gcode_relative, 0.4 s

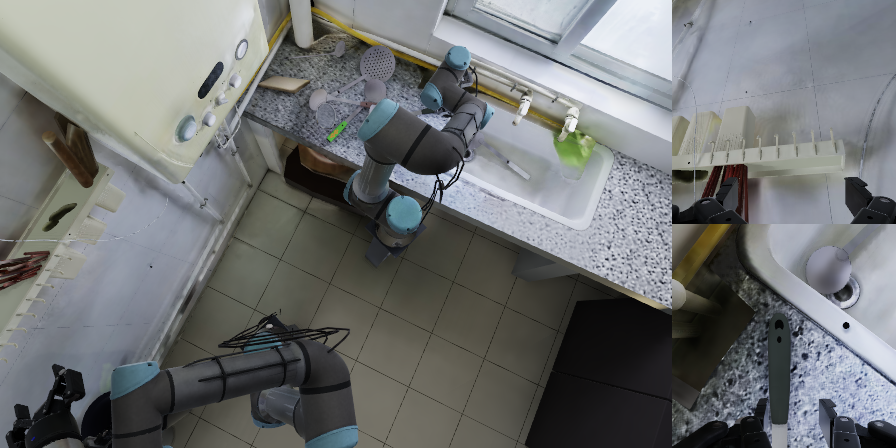R 214 -727 261, 0 0 -100, -83 55 0, 46. L 223 561 893, 82 7 -57, -9 100 0, 88. Camera -74 72 1764, 15 -14 -98, -70 -72 0

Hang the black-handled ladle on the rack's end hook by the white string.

T1 G91 G1 X-0.3 Y0.2 Z-0.9 A0.0 B0.0 C0.1 S45.8
